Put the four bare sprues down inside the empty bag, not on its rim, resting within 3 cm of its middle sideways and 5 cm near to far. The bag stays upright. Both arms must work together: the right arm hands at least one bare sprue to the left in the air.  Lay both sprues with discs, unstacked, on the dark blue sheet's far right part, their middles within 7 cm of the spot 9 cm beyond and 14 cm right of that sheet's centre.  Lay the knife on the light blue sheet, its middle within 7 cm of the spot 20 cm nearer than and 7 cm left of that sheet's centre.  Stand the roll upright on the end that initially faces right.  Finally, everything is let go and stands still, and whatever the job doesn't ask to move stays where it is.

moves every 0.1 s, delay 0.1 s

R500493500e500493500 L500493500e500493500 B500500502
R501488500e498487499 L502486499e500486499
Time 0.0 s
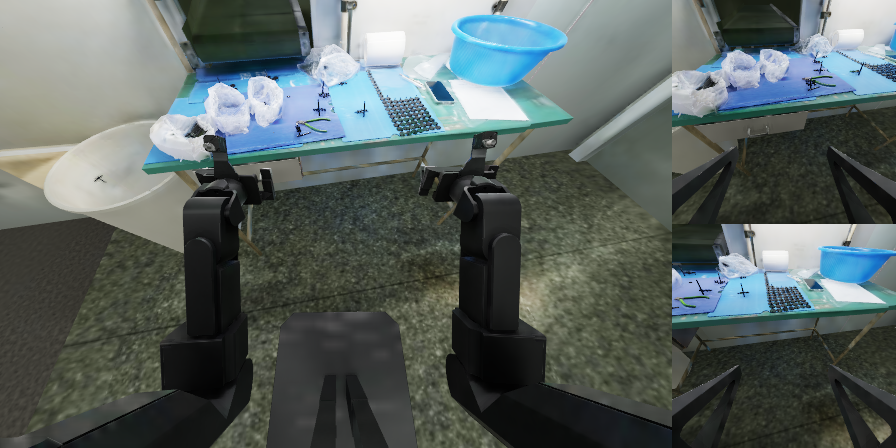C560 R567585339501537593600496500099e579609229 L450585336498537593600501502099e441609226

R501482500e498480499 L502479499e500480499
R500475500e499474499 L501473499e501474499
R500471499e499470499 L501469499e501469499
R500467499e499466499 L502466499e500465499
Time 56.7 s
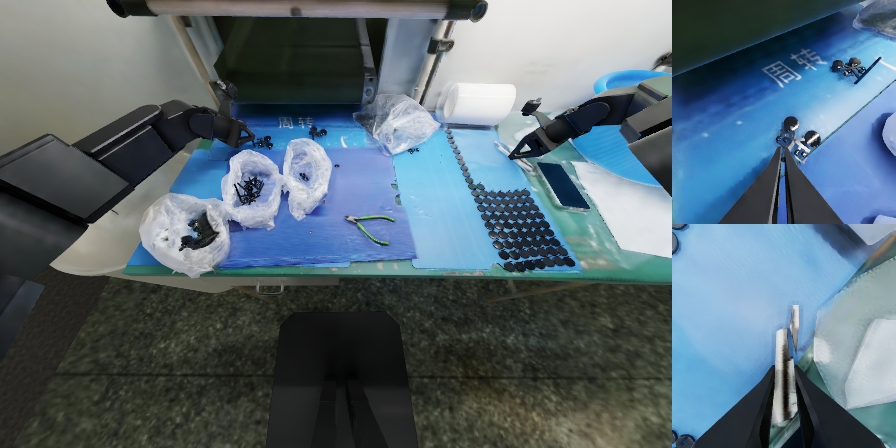C560 R637599366484595526584499554022e615525293 L438591379540569561583500445004e390544279

R500506500 L501504502
R500506498 L500505501
R501506498 L500504500
R501506497 L500504500
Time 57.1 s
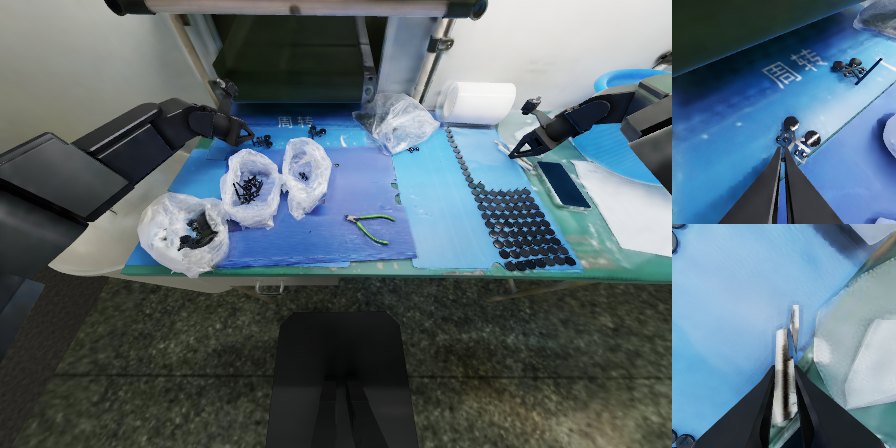C560 R636598366484595526584499555022e615525293 L438590379540569561584500445004e390544279

R501506497 L500504501
R501506497 L500504501
R501506497 L500504501
R501506497 L500503500
R501506497 L500503500
R501506497 L501503500
R501506497 L500503500
R501506497 L500502499
R501506497 L500502500
R501506497
R501506498
R501506497
R501506497
R501506497
R501506497
R501506497
R501506498
R501506497
R501506497
R501506497
R501499497 L500494499
R501502497 L500499499
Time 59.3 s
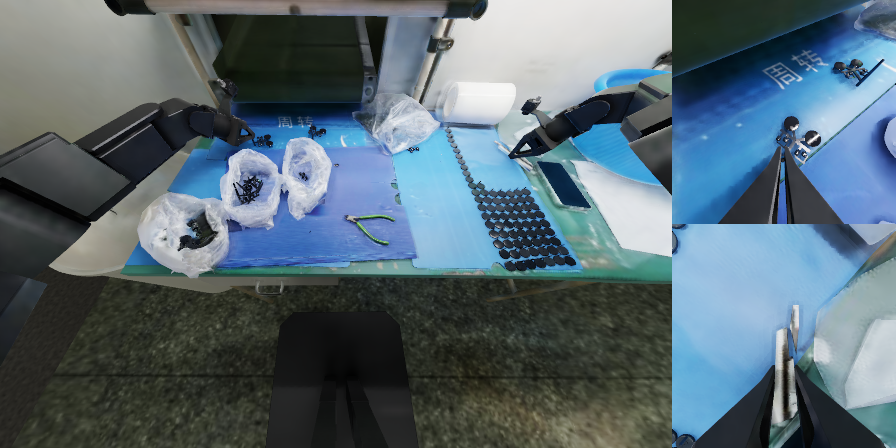C560 R636598366484595526584499554022e615525293 L438590380540569561584500446004e390544280

R502500498 L501496499
R502496499 L500494499
R501491499 L500488500
R495499494e530521465 L509491497501499500497
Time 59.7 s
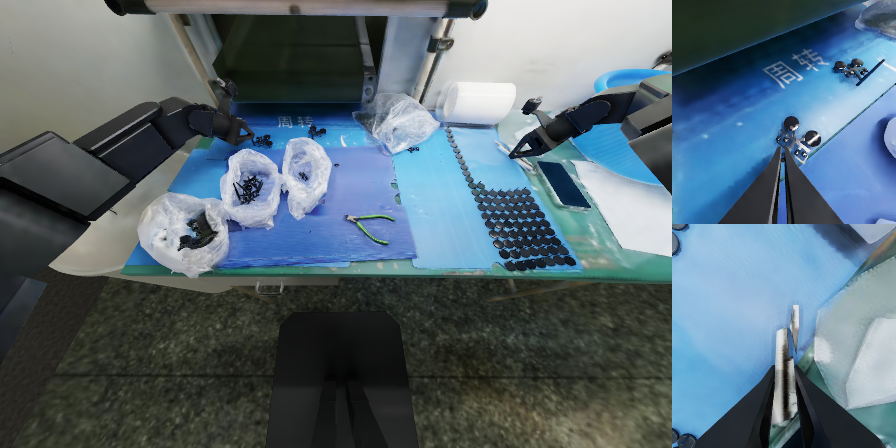C560 R636598366483595527584500554022e616526292 L438590380539569561584500446004e390544280

R493481492e541522454 L509473496e498490497
R486472482502496502490e542522446 L521454492e496487497
R477469470501493496490 L539446487504500499497
R453469469505493501490 L549442484505497499497
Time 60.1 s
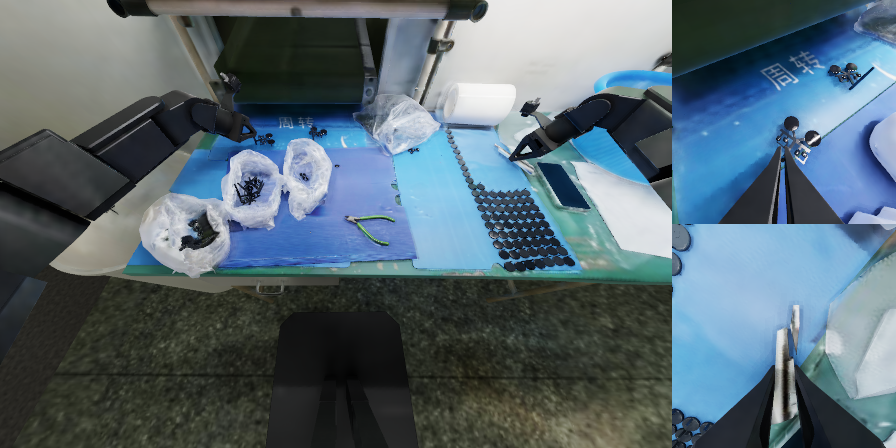C560 R634596362485596524586501551022e626534279 L441585378535571560587499450004e390544280

R440480456502491499490 L567455475504500499497
R433483446502490499490 L574466474504500499497
R431484441502491499490e523500446 L581478472504501498497e532521519
R429487439502490499490 L580485470504501498497e538523520
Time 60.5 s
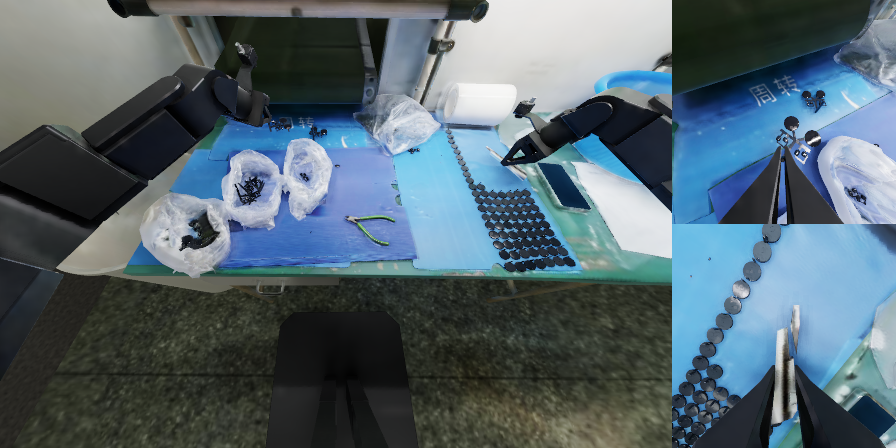C560 R617592350483595525584501554022e636538263 L460572373527570566592501460004e395546284

R428490439501490499490 L579494468501500497497
R431490442501491499490 L574498468501500499497
R437490447502491500490 L573503468500499499497
R444492451502492500490 L572505469501499499497e557517518
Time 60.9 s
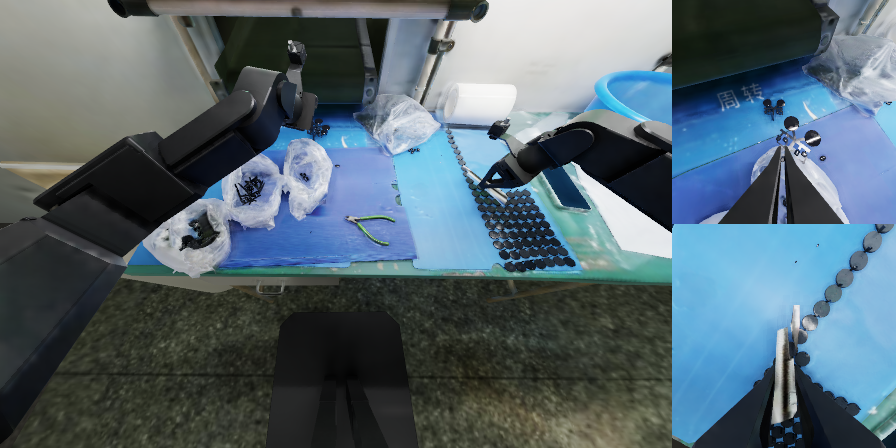C560 R590591327482595524580501560022e641539250 L490570363522568569595500469004e415554295

R449495453501493500490 L566516472501499499497e556521510
R450497454501493500490 L560529473499499498497
R458500462501494500490 L542538478498498501497
R463504466499494500490 L530537486498497501497
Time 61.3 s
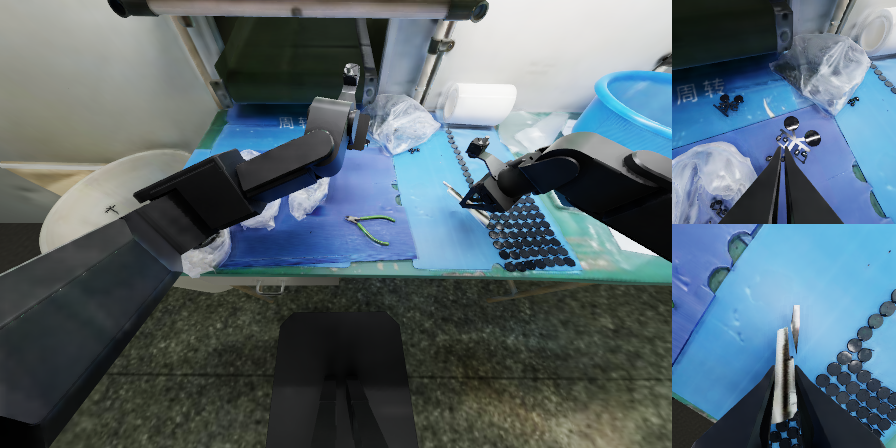C560 R574590312481595526578498563022e641540248 L513577354521567571596500472004e433561300

R500500500500500500490 L500500500500500500497 B500500500
R500500500500500500490 L500500500500500500497
R507500502500504498490 L492495503503498499497
R499498497 L496497500
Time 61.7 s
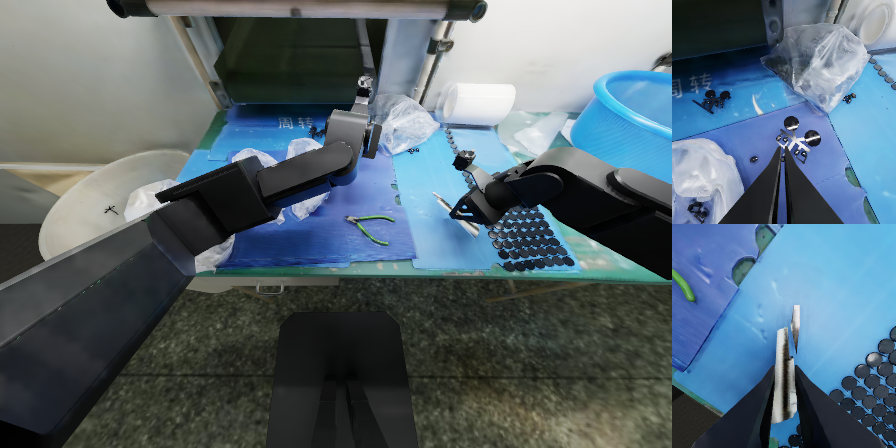C560 R571592310481595524578499562022e640543248 L515578355520566572596500473004e438562300

R499497497 L497497498
R500498498 L498497498
R501498498 L498495498
R501498498 L498494498
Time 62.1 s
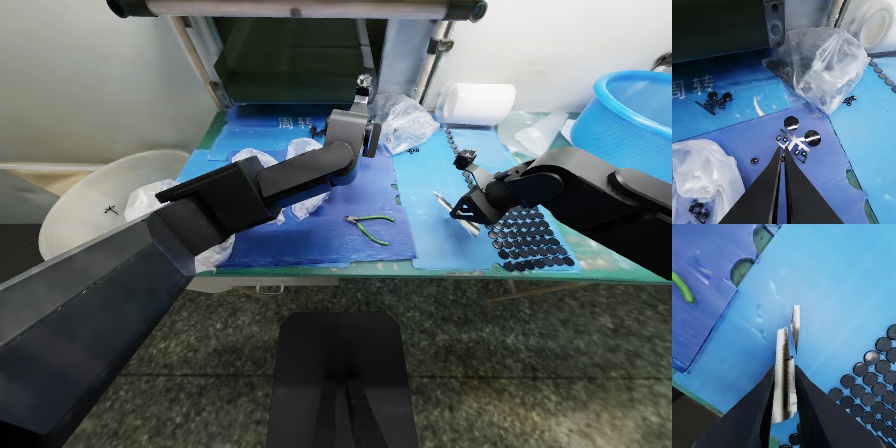C560 R571592310482595525578499562022e640543248 L515578355520566573596500473004e438562300

R500498499 L499495498
R501498499 L499495498
R501499500 L499496498
R502499500 L499496498
R502499500e500496500 L499495498e498497499
R502499500e500494500 L498496499e498496498
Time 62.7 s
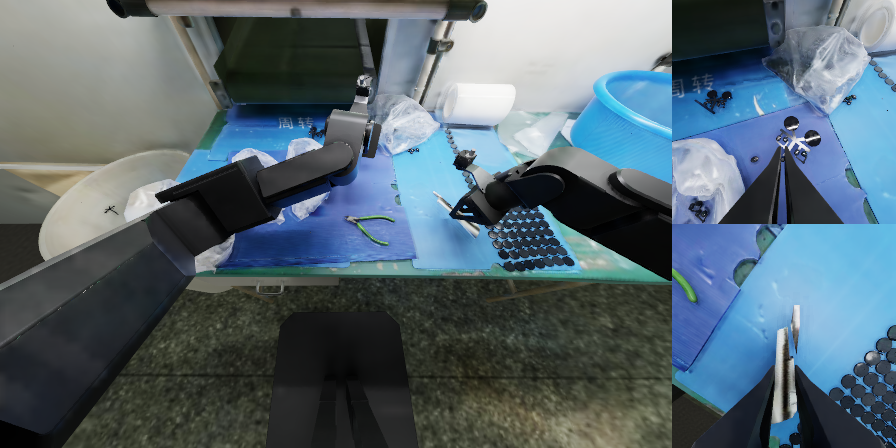C560 R570591310481595525578499563022e640542248 L515577355520566572596500473004e438562300

R500498500e499494500 L497498500e498496496
R499498501e498494500 L498500500e498495495
R499496503e498492500 Le500494494
R500498501e497491499 Le501494493
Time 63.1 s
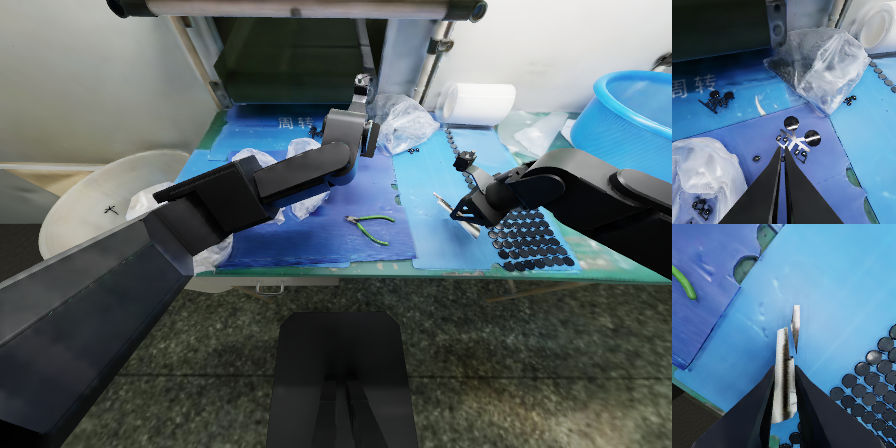C560 R570592309481595525577499563022e641541248 L514577354520566573596500474004e437562300

R501499501e497491498 Le501493491
R500498496497501500490e497487498 L498499497497499500497e501489492
R498488501e497483501 L498499496496499501497e501487493
R498487500e497482501 L497498498496498501497e501485493
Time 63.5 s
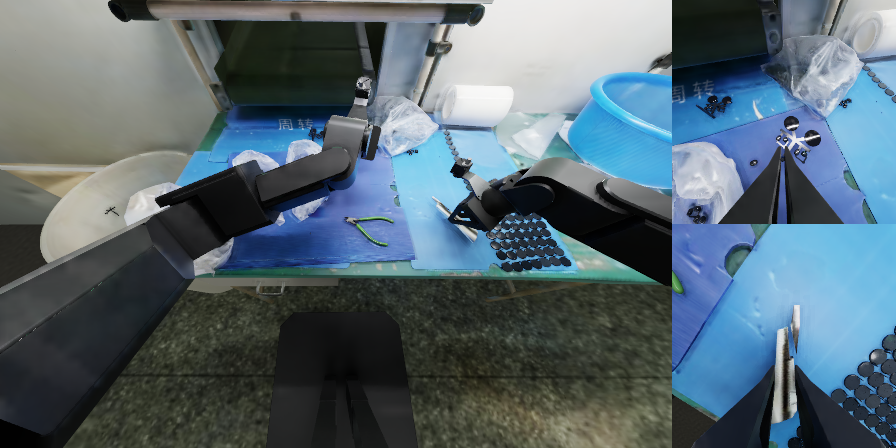C560 R571598311483595525577497563022e640545250 L515581356522563574596500472004e437566300

R497489499e497482501 L497495501497498501497e501484494
R497489499e497482502 L497492501498499501497e501482495
R498487500e498480501 L498490502e501481496
R500487498e498479500 L497489502e501481496
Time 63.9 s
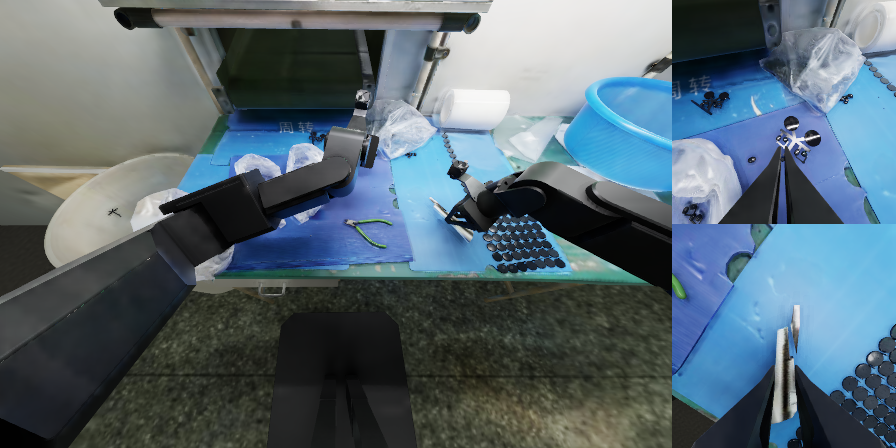C560 R572602312482595526576498565022e642548251 L515587354520564574596500474004e438571296

R499488498e498480500 L496491502497498501497e501481496
R499486500e498479500 L496491502497498501497e501481496
R500486500e498479500 L497490503e501481496
R500485500e499478500 L497490503e502481496
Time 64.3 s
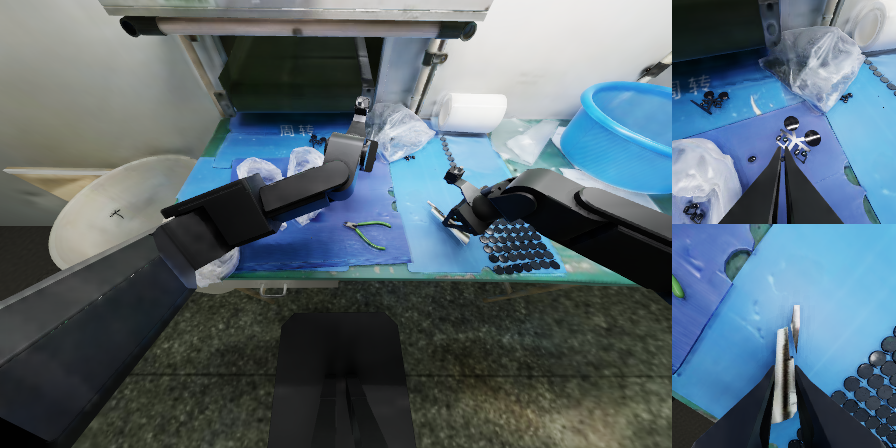C560 R574602312482595525577498564022e644546252 L517586355520564574596500474004e441569296

R500485499e499478500 L499488501e502481496
R500485500e498479500 L500486501e501481496
R500486500e498479500 L500485501e501481496
R500486500e498479500 L500486500e501481496
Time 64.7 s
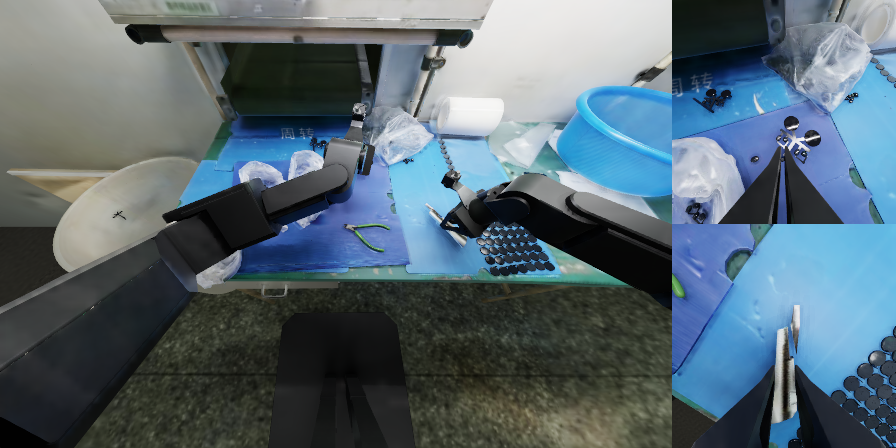C561 R569609313482595525578498563022e637551251 L511594358520565573596500474004e435574298

R500485500e499481500 L501486499e501482497
R500485499e499483500 L501485499e501483498
R500486500e500485500 L502486500e501485499
R500489501e500488500 L502489499e501488499
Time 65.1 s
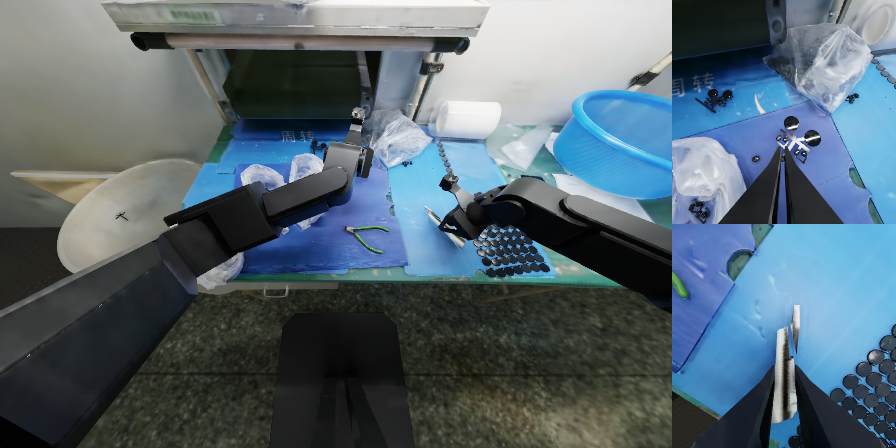C561 R573607308482595524577498564022e642548247 L515592352519566573597500475004e439571290

R500492502e499491500 L503491500e501492498
R500493504 L503494500e501494497
R500493504 L503494500e501494497
R500493504 L503494500e501494497
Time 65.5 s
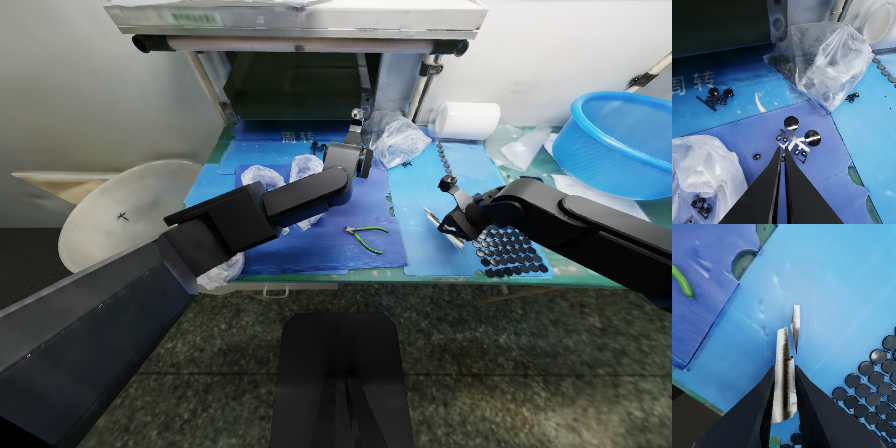C560 R571607310482596523577499563022e639548250 L513593355519567572597500474004e437571295

R500493504 L503494500e501495497
R501495502 L502495501e501495497
R502497501 L502495501e501494497
R502498500 L501495500e501495497
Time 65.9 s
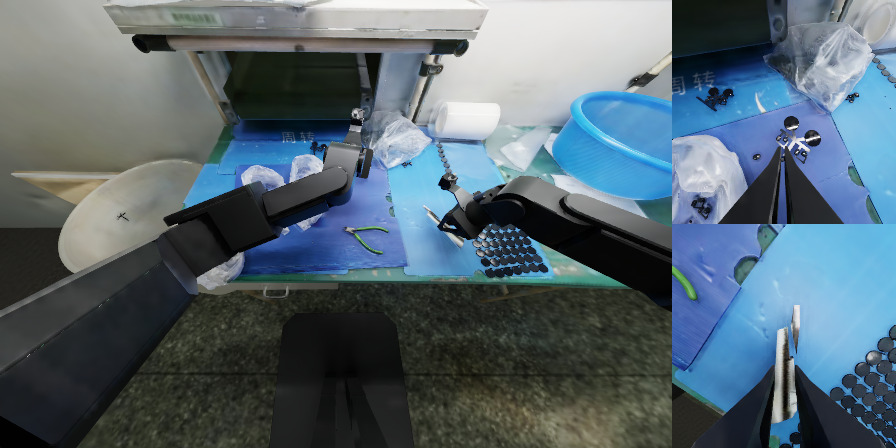C560 R570606311481595524577499564022e639547250 L513593355519567572597500474004e437571295

L501496500e501495496
L501498499e501496496
L501498499e501496496
L501498499e501496496
Le501496496
Le501496496
Le501496496
Le498488508
Le496475516
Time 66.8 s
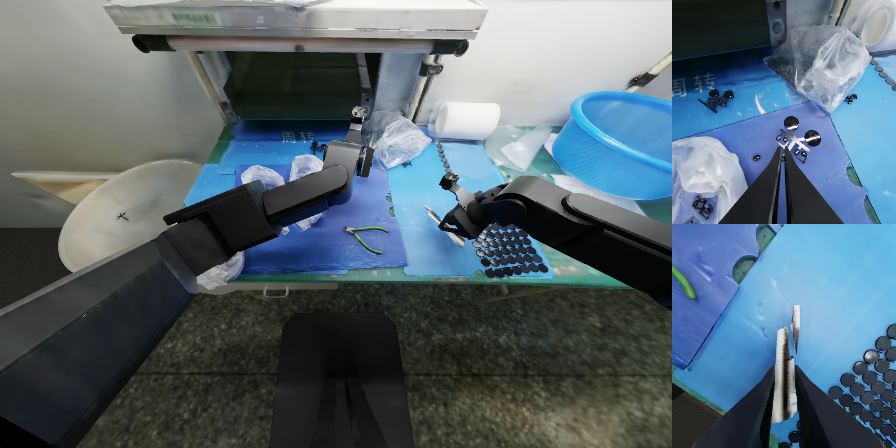C560 R571606311482595525577498564022e639547250 L514592355520567571597498474004e437569297

L499496501e496466520
L494499502e495465519
L494503500e497467516
L496502500
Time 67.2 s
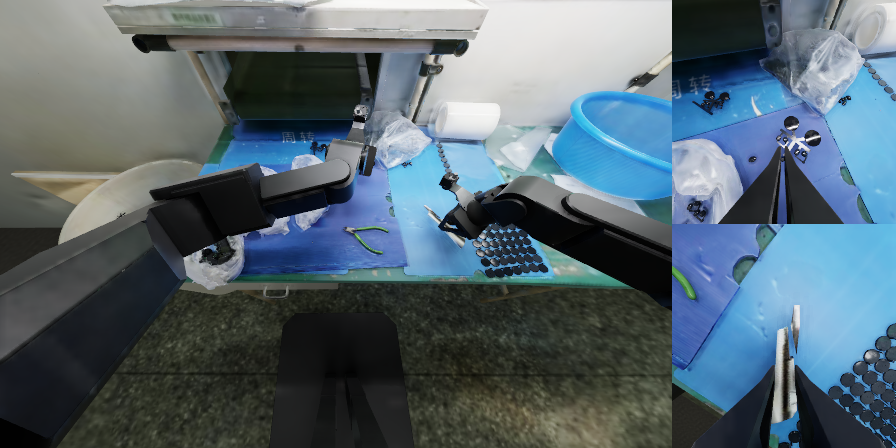C560 R571606311482595525577498564021e639547250 L515591355521566572596499473004e437561301

L496500500
L496502501
L497500501
L498499501
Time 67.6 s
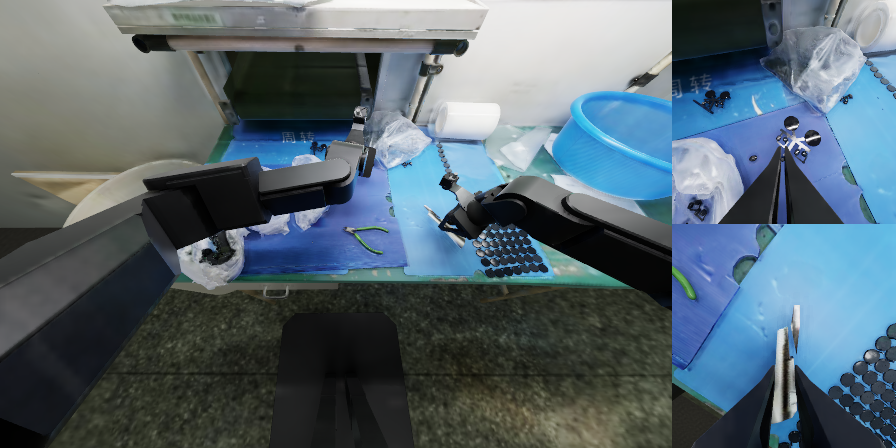C560 R571606311482595525577498564021e639547250 L515591355521566572596499473004e436558303

hold
hold
hold
hold
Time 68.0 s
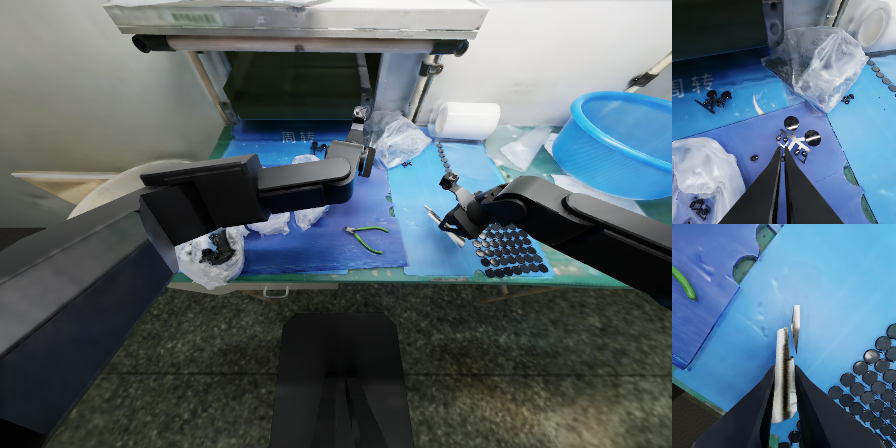C560 R571606311482595525577498564021e639547250 L515591355520566572596500473004e436556304

hold
hold
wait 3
R494499496500499501490 L502504498
R488498491500497501490 L505509496499499500497
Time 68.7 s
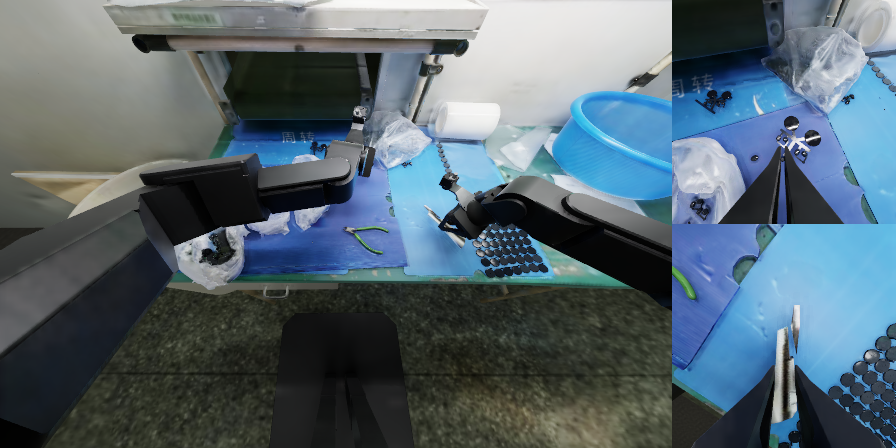C560 R571606311482595525577498564021e639547250 L514591355520566572596500474004e437556304

R487508489499497501490 L509521493
R488519490499497501490 L513528492497499501497
R494522493 L512535490495499501497
R495523493 L507533494497499501497
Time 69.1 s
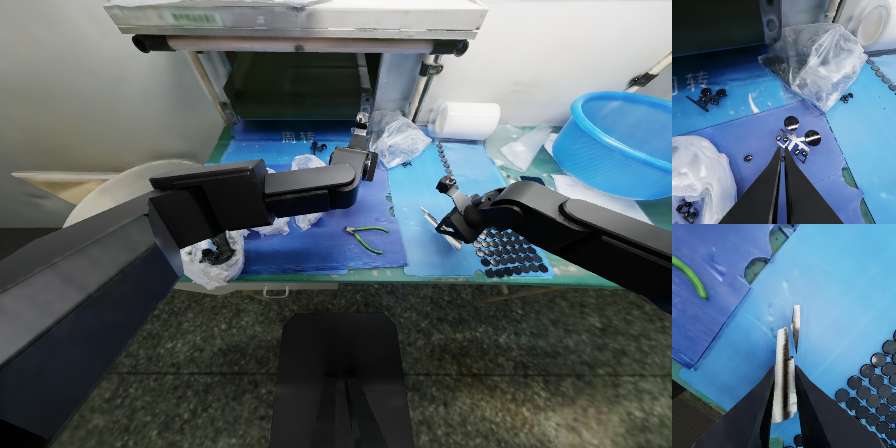C560 R568608308480595525575498566021e639547250 L518597353520566572597499474004e439559303

R498515497 L500526499
R498510497 L500521500
R497506497 L502512500
R497506497 L502508499
